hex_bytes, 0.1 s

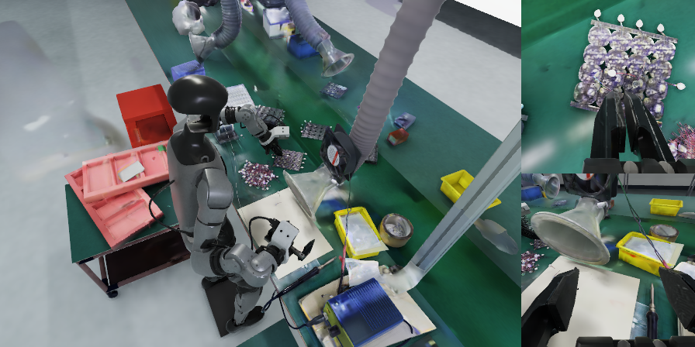R 101 729 440, 63 25 73, 75 3 -66, 80. L 77 866 882, 58 82 -3, -3 -1 -100, 6. Camera 892, 0 74 67, 100 0 0

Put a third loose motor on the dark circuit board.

8008008008008008000007E27FF817800800800FFF
